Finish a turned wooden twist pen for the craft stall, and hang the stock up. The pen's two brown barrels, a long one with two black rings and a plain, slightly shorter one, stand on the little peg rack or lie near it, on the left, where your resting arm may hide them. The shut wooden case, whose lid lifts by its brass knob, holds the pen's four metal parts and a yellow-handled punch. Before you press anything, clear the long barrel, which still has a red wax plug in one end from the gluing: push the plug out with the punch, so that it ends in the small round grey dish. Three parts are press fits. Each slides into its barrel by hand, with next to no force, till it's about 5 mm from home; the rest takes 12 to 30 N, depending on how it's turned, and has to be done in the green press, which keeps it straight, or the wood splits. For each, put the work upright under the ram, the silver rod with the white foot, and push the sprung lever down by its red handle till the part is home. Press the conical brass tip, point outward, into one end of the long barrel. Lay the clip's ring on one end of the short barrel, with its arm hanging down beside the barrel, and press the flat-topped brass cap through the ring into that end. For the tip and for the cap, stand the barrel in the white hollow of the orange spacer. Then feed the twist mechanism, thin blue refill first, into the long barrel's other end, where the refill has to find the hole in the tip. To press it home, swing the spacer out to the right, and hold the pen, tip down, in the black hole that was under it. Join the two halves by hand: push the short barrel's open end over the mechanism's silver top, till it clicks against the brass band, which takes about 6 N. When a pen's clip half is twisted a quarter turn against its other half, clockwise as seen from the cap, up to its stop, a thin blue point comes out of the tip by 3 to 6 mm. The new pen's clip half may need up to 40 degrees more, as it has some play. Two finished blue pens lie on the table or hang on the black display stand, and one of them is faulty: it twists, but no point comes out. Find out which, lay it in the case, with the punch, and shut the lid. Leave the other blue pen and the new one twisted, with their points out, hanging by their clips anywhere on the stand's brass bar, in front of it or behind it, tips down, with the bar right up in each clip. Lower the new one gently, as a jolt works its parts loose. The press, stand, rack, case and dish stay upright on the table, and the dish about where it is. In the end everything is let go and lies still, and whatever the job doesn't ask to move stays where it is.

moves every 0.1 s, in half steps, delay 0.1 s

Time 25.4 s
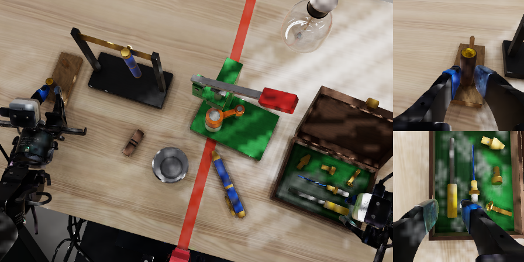C577 R565694259446579527539495592024e571615214 L433694319511524597599501488015e426638238

hold
hold
R497500503
hold
R496518507500498500500 L502502499502500499514
R494534510 L500500500502500499506
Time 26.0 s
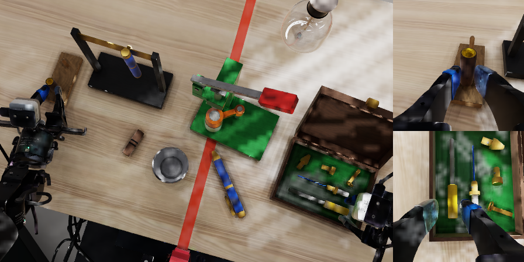C577 R565694259445579527539496592024e570615214 L433694319511523597599500489016e426638238

R493540510 L501500502500500500515
R494538508 L501498502500500500508
R499524502 L496492485500500500506
R499512498 L493484469
R503504495499498498476 L489484453
